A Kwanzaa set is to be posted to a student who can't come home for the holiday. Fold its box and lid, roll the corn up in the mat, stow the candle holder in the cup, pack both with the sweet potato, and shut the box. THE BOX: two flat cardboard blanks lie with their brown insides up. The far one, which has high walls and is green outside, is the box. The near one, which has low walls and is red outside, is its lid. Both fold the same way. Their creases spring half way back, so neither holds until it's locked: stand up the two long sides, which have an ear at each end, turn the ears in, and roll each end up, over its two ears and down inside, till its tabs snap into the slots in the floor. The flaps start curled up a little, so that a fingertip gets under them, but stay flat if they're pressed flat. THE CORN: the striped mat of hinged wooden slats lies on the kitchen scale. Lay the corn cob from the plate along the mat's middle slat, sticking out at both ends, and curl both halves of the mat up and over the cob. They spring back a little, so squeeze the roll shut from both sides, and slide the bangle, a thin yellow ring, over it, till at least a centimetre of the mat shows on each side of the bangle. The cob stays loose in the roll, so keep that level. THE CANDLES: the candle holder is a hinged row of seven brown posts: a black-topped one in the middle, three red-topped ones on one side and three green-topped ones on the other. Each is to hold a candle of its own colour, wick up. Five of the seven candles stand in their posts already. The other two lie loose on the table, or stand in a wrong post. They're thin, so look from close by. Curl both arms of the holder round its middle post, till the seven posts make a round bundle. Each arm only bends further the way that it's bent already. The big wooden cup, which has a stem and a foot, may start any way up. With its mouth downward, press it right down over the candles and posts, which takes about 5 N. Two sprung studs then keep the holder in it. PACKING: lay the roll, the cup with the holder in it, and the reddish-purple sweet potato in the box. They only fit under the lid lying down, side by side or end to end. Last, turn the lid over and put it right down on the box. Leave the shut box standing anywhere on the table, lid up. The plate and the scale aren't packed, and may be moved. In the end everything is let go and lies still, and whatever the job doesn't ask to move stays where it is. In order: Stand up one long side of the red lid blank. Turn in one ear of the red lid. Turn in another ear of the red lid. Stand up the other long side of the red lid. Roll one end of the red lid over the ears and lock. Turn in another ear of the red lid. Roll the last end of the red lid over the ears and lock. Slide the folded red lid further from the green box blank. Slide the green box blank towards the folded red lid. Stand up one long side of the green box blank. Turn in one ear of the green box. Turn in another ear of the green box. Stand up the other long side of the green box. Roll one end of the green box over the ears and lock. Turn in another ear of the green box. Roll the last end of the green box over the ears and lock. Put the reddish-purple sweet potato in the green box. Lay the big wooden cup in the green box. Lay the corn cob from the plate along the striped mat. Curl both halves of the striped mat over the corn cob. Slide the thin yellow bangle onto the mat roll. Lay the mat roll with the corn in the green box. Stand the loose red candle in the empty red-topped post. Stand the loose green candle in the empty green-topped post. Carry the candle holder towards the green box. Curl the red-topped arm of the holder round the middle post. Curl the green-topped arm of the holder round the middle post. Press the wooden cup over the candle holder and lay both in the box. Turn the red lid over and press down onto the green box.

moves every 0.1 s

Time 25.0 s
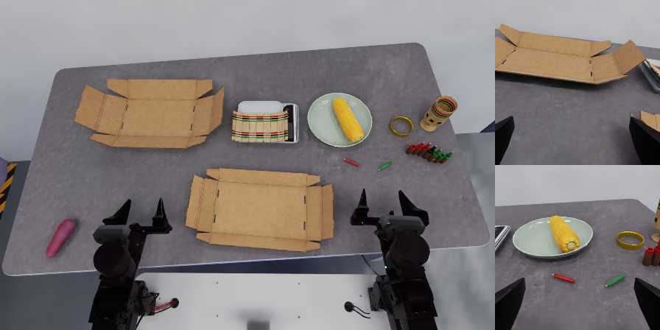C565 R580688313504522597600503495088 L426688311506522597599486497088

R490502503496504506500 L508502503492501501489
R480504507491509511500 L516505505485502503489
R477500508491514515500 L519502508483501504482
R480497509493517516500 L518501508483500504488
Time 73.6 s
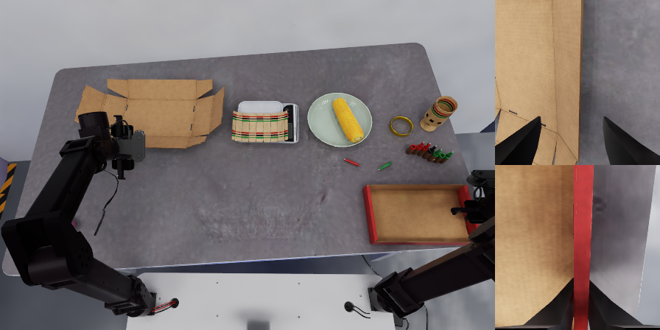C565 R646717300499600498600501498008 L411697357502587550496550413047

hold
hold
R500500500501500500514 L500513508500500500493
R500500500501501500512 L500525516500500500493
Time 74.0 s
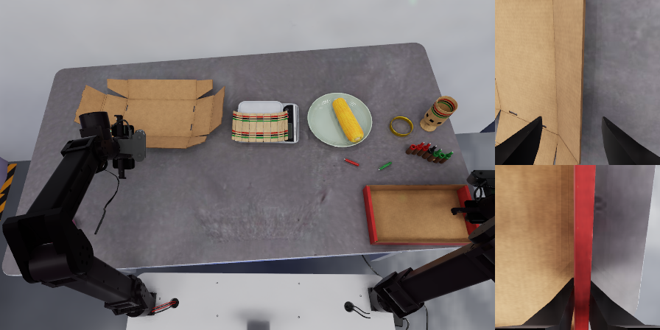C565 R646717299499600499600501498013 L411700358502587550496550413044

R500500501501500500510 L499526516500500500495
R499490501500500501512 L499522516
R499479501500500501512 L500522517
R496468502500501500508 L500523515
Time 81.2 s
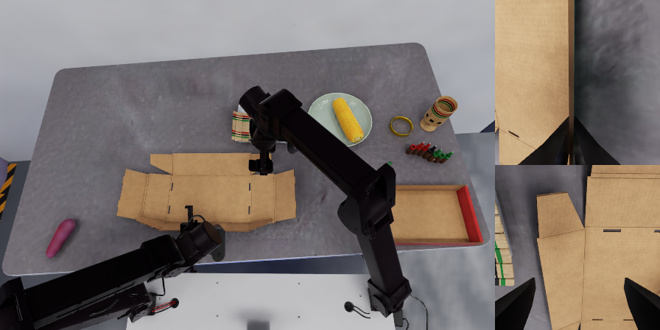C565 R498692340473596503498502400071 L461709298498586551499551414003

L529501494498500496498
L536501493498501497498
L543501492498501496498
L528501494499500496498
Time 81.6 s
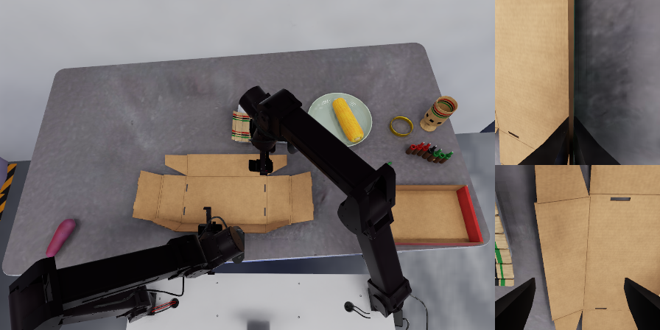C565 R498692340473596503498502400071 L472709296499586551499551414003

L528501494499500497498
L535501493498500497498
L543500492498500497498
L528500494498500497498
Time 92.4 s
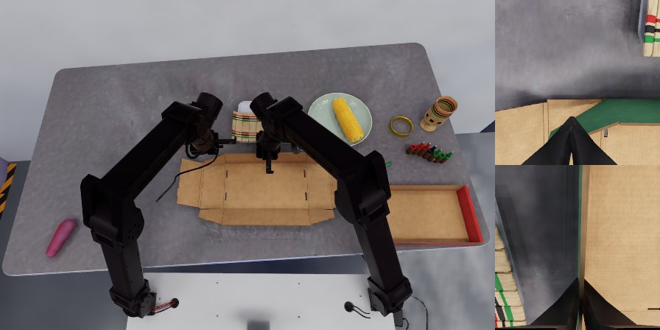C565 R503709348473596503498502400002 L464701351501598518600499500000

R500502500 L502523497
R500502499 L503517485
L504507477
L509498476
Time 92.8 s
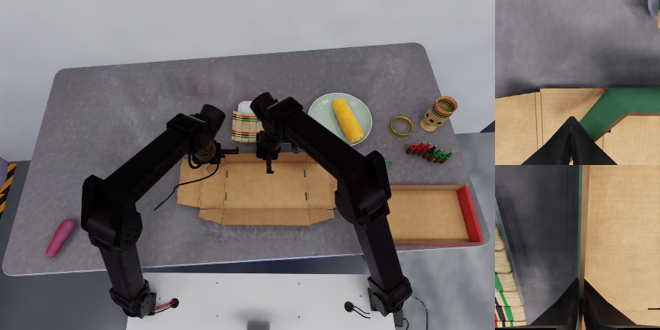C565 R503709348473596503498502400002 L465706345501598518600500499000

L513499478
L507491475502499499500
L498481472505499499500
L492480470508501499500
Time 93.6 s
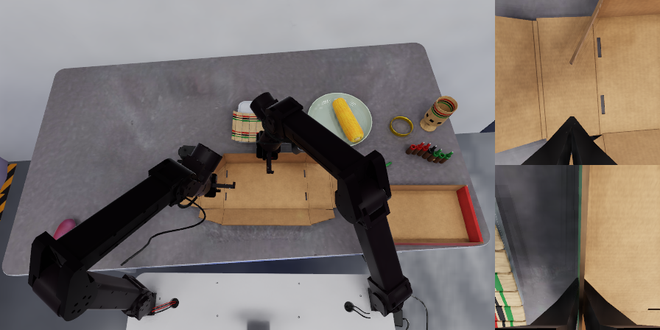C565 R503709348473596503498502400002 L465699322506595532599498489000

L492498467510509499500
L494498479508506499500
L493499479509506498514
L491500473511507497508
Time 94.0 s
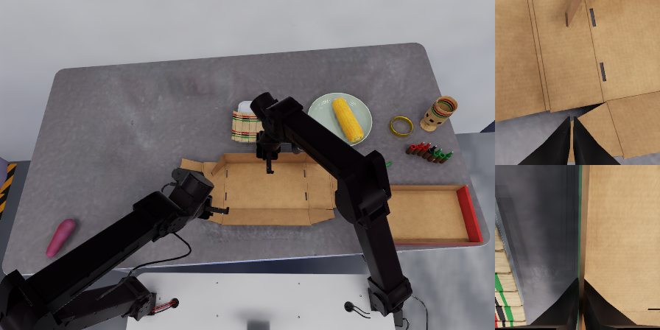C565 R503709348473596503498502400002 L462699310511591541598497479006

L492499473510507497505
L491504481511505493518
L489511484512503490519
L489514486513501487534
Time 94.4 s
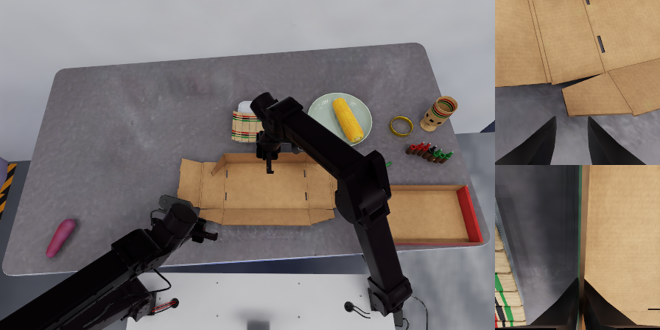C565 R503709348473596503498502400002 L459702302520584550596493473024

L491513488513501485524
L492512490512502485533
L492512491511503487522
L496512501507509491519
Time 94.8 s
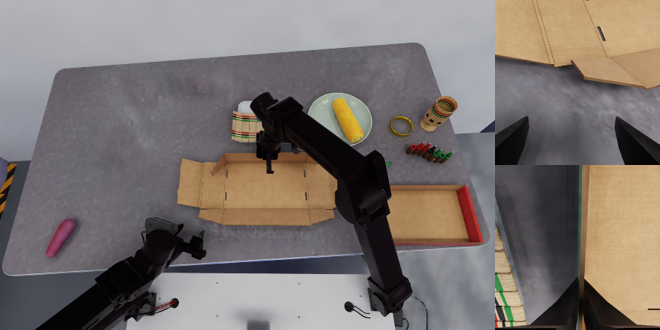C565 R503709348473596503498502400002 L455709297534571561593482469066

L499513511503515496509
L505509518502520498508
L508507521502523498505
L508500524506519493505
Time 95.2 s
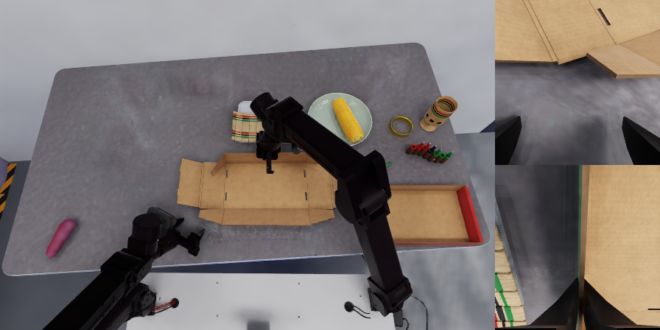C565 R503709348473596503498502400002 L453717302548572551585477452078

L509492527510515488500
L509487522511509491500
L509483518512504495500
L510480516513500500494
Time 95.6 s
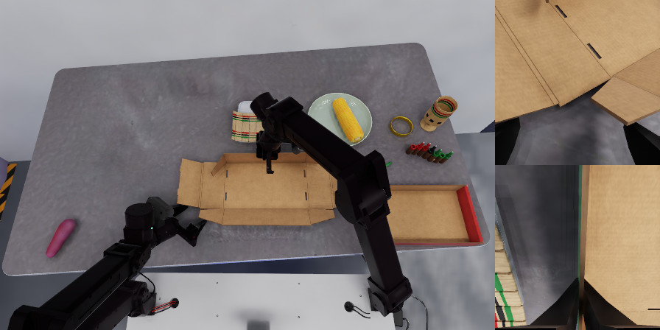C565 R503709348473596503498502400002 L456714309558561553578477441079

L510480513513496503494
L506485509509496502495
L506488508507495502492
L508489506505495503492
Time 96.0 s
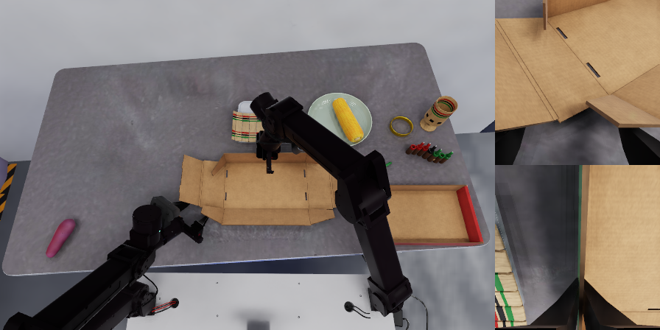C565 R503709348473596503498502400002 L459710312552560561581487443070

L508487506505495503495
L505489506504496502500
L505491505502496502493
L507491505501496503493
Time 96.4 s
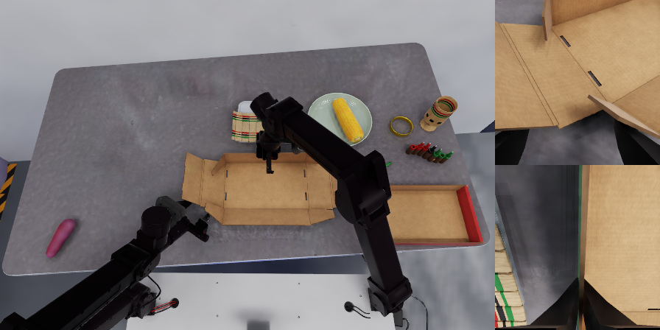C565 R503709348473596503498502400002 L460708313546561565584494446063

L508491505500496503495
L508492504500496503500
L506493503500496502500
L504494502
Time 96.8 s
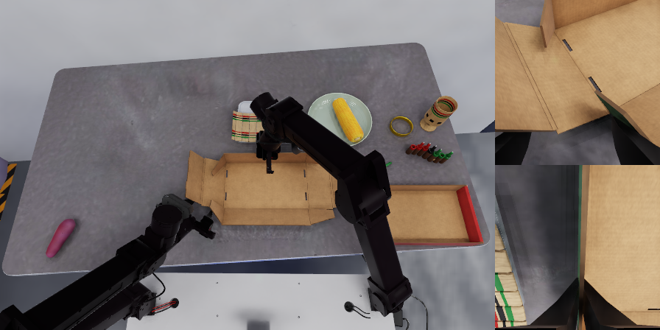C565 R503709348473596503498502400002 L462707313539564566587498450061

L502495502
L502495502
L502495502
L503495502
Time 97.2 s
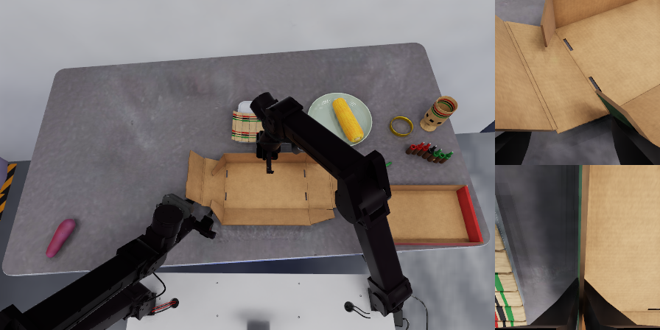C565 R503709348473596503498502400002 L462707313539564566587498451061

L502496502
L502496502
L502497501
L501498501
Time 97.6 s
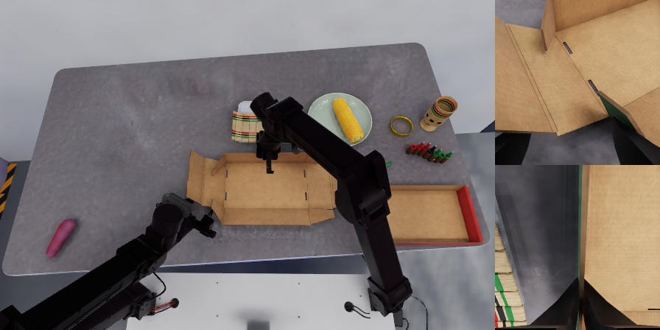C565 R503709348473596503498502400002 L462706314539563567587497451061

hold
hold
hold
hold
hold
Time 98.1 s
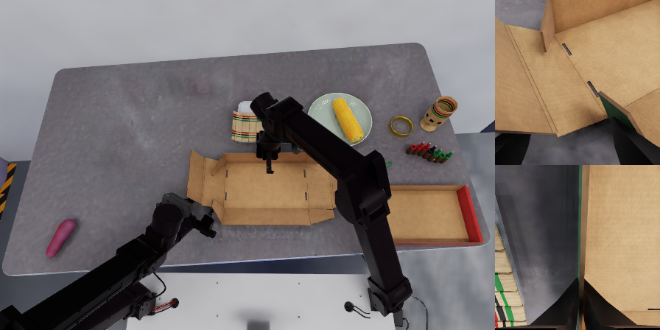C565 R503709348473596503498502400002 L463706314540563567587497451061

L497506487500496499506
R499500500 L494513474499492499506
L492515476498492500500
L493518478496488502507
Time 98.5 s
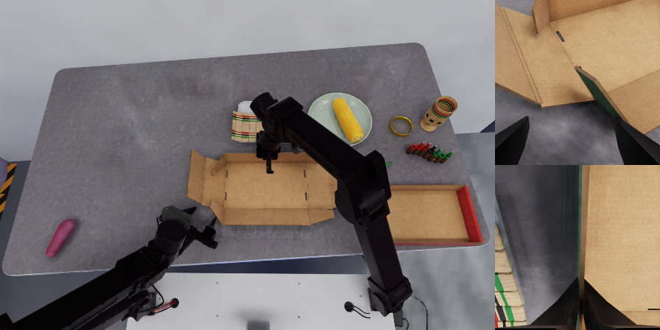C565 R503709348473596503498502400002 L463708306538561569589495455066

L496519476495485502507
L502522476492481504510
L506521480490478505507
L504513495493483502506
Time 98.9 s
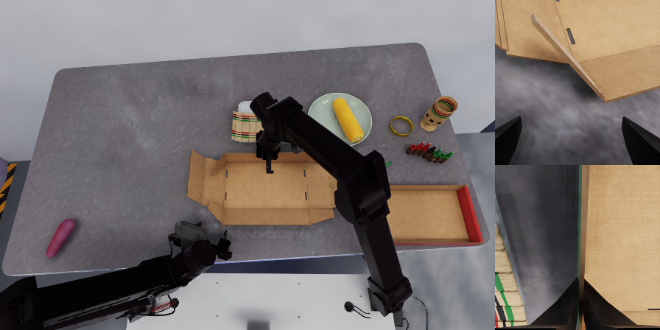C565 R503709348473596503498502400002 L468714298526569568595494469077

L498508508497489499500
L495503516498497494500
L498498518499502489500
L498496516499506486505
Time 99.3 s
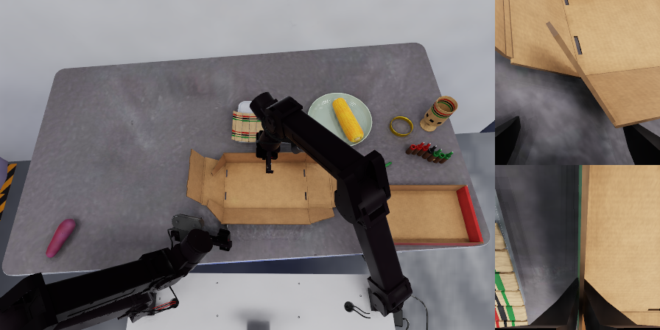C565 R502709348473596503497503400002 L468715303531569566595480476080

L498494517500507485505
L499492520501507486505
L500492521502506488500
L501493520502504496500
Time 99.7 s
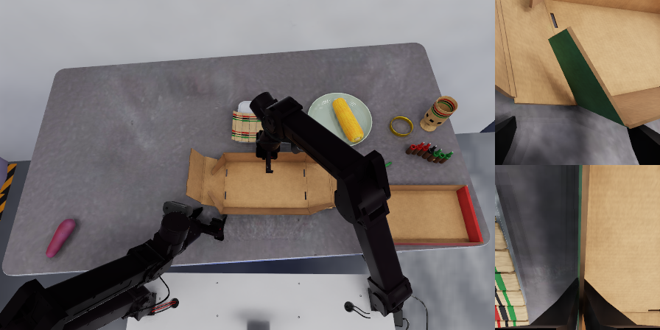C565 R502709349473596503497503400002 L468713310548562562587464468085

L501492519502501502500
L501491519502499508500
R500500498 L500494516501498512500
R500500498 L499497510502500518494
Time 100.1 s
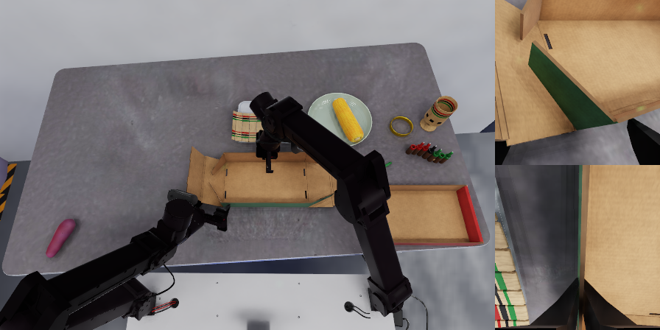C565 R502709349473596504498503400002 L471709315545565561589471465084

R500500498 L499498506503501521494
R500500498 L500498505505503523491
R500500498 L500498505505504523494
L501497505507506522492
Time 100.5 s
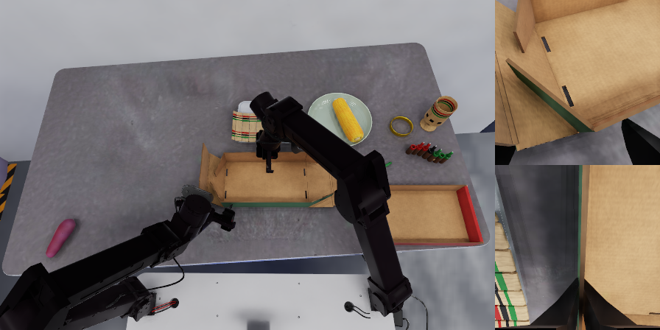C565 R503709349473596504498503400002 L473708316532573561591495458075

R500500498 L502496505508507521494
R500500498 L503495506510510519491
R500500498 L504494507510513516494
R500500498 L504494507511515514492
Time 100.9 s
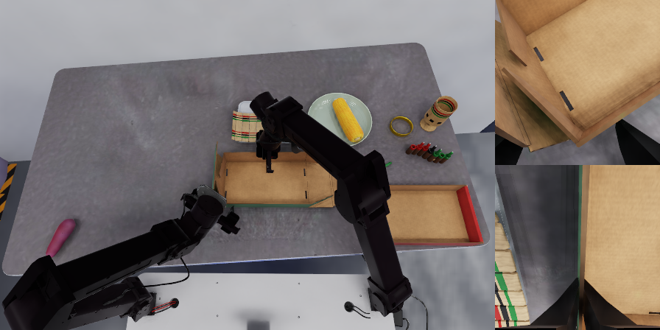C565 R503709349473596504498503400002 L475707316526574562582518445066

R500500498 L505493507511516513494
L505492507512516513495
L504492507512515513500
L503491507515512513500
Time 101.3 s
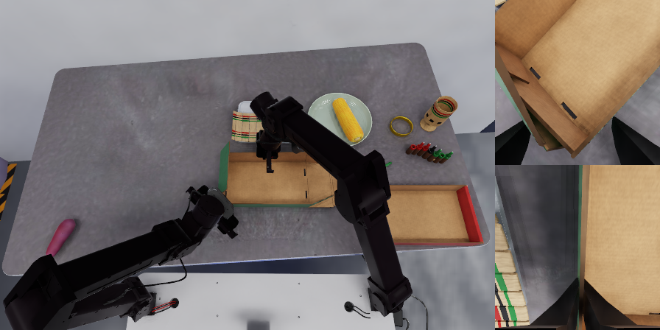C565 R503709349473596504498503400002 L477706317527572564567534433061

L502490506517508513500
L502489506516505515500
L502489506513503517500
L503489506509503519500
